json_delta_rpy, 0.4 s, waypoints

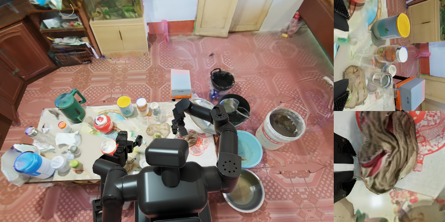R 435 -100 26, -6 -3 -100, -20 98 -1, 13. L 368 211 223, 80 -16 -58, -19 -98 1, 82. Camera -123 16 1335, 50 -3 -87, -10 -100 -2

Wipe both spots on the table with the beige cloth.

{"right": {"position": {"x": -4.4, "y": 5.0, "z": 36.9}, "rotation": {"roll": 0.4, "pitch": 0.4, "yaw": 4.0}, "grip": 0.28}}
